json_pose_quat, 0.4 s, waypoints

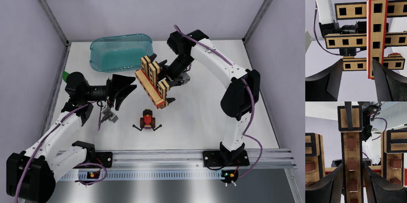R 244 9 242, -33 60 -73, -87 -50 -1, 31. L 219 91 302, 0 -100 1, 7 -1 -100, 51. Camera -165 17 872, 48 0 -88, -1 -100 -1
{"right": {"position": [0.244, 0.009, 0.242], "rotation": [0.189, -0.806, 0.464, 0.316], "gripper": 0.031}, "left": {"position": [0.219, 0.091, 0.302], "rotation": [0.026, 0.024, 0.702, -0.712], "gripper": 0.051}}

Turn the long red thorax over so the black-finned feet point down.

{"right": {"position": [0.235, 0.009, 0.257], "rotation": [0.193, -0.802, 0.458, 0.331], "gripper": 0.017}, "left": {"position": [0.218, 0.091, 0.282], "rotation": [0.002, 0.001, 0.708, -0.706]}}
